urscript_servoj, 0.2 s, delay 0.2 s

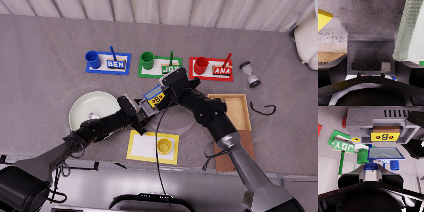R joints 25 106 -85 24 29 -31, 457 -42 136, 59 46 -67, -62 78 -1, 22. L joints -21 111 -56 63 -30 -43, 410 32 32, 54 -68 -50, 78 63 0, 70. Camera 152 -26 762, 35 1 -94, 5 -100 1
servoj([0.4360, 1.8437, -1.4857, 0.4272, 0.5016, -0.5427]) # right
rq_move(190) # right
servoj([-0.3719, 1.9397, -0.9821, 1.0912, -0.5216, -0.7561]) # left
rq_move(47) # left

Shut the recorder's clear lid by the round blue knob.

servoj([0.4182, 1.7980, -1.2573, 0.5976, 0.3717, -0.7491]) # right
rq_move(255) # right
rq_move(169) # left
